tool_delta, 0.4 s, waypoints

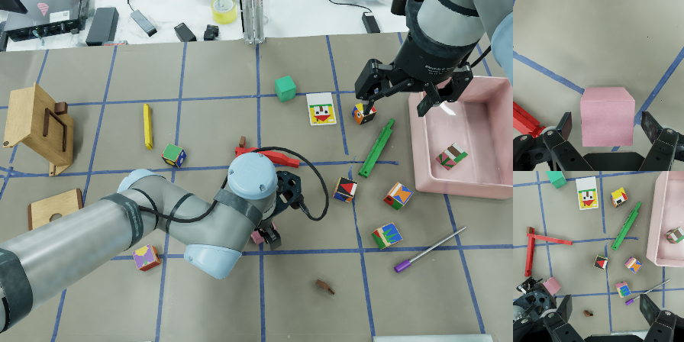R 208 451 308, -3 100 -1, 100 3 -5, 87. L -23 757 196, 1 100 0, 52 0 -85, 88. Camera 801, -4 91 41, 100 4 0

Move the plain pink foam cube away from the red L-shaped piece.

L500500501500500500460
